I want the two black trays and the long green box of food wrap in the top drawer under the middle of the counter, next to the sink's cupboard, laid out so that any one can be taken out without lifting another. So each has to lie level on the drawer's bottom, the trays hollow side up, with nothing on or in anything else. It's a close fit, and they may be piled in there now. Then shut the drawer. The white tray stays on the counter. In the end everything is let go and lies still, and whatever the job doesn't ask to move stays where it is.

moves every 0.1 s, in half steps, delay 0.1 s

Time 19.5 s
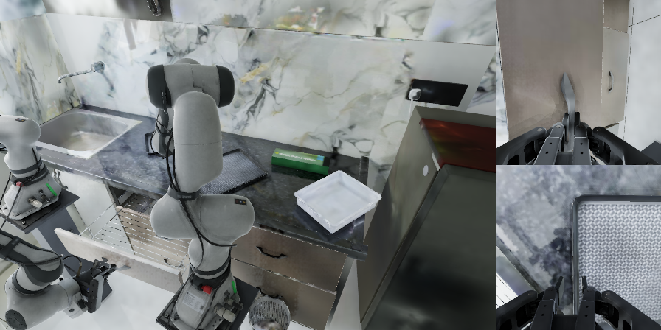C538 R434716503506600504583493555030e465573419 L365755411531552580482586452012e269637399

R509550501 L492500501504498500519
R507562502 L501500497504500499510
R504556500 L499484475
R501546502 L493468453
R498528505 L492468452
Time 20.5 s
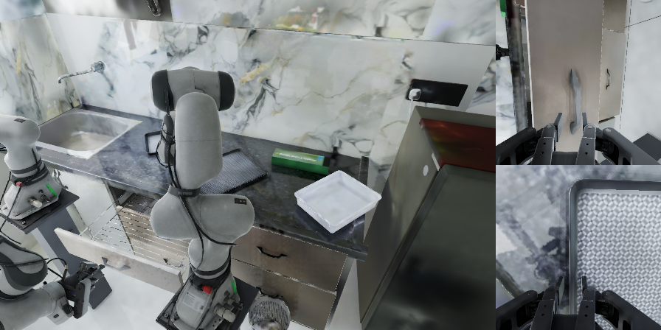C538 R436727503506600504582493557030e465578424 L360745401529554579482584449032e266629400

L478408515467504515500
L477430517473504513500
L477444517475504512500
L479456517478504510500
L483462513480506510500
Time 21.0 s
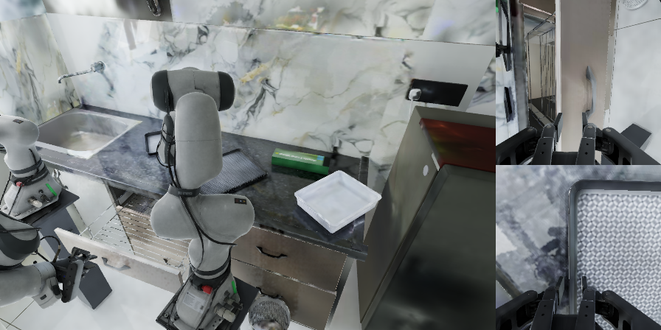C538 R436727503506600504582493557030e465578425 L358730401525566571479575437032e263610405

L487466511482506509500
L488470509484506508500
L490476508483506506500e477458524
L492480507485506506500e476464522
L494482507487506505500
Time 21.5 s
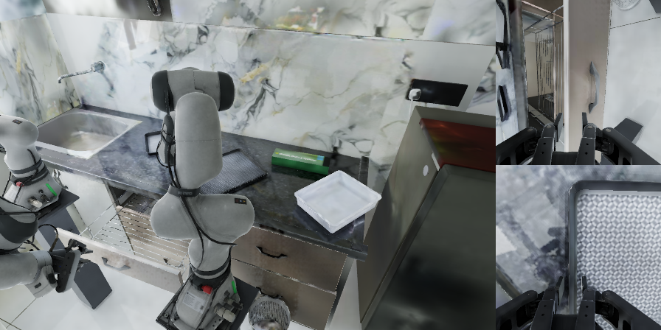C538 R435727503506600504582493557030e465578425 L355723401523572566477569432032e262600409

L496484506487508505500
L498486505487508505500
R500498500500498500470 L498490505489506504500
R500498500500498500470 L498496505489506504500
R500498500500498500474 L500500504491506504500
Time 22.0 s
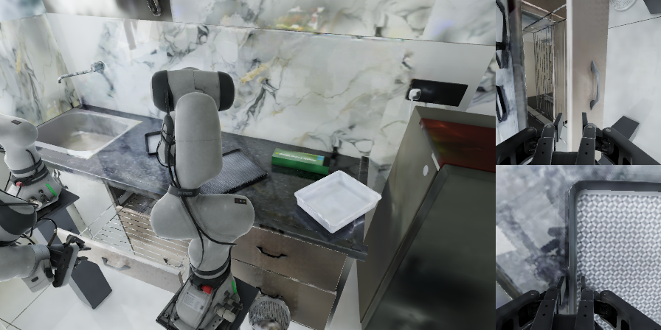C538 R435727503506600504582493557015e464578425 L355720402522574564475567430032e260597411

R499498498498498501484 L501502504492506501500
R500498500498500501494 L503504503492506501500
R500500500498500501494 L503504503492506501500
R500500500498500501494 L501502504494506502500
hold
